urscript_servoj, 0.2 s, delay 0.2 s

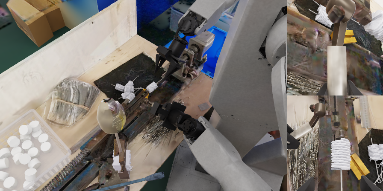R joints -15 -65 57 135 -44 -38 0, 330 -61 159, 30 64 -71, 90 -43 -1, 47. L joints -33 36 -29 -130 56 16 -21, 289 48 78, 66 -52 -54, -18 -81 56, 20. Camera 199 542 893, 18 -54 -82, -95 -32 0
servoj([-0.2618, -1.1320, 0.9893, 2.3573, -0.7710, -0.6639, 0.0084]) # right
rq_move(121) # right
servoj([-0.5744, 0.6339, -0.5032, -2.2634, 0.9847, 0.2802, -0.3684]) # left
rq_move(197) # left

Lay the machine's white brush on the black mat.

servoj([-0.2561, -1.1332, 0.9917, 2.3598, -0.7676, -0.6564, 0.0037]) # right
rq_move(118) # right
servoj([-0.5410, 0.7062, -0.4951, -2.2999, 0.9729, 0.4130, -0.3998]) # left
rq_move(211) # left
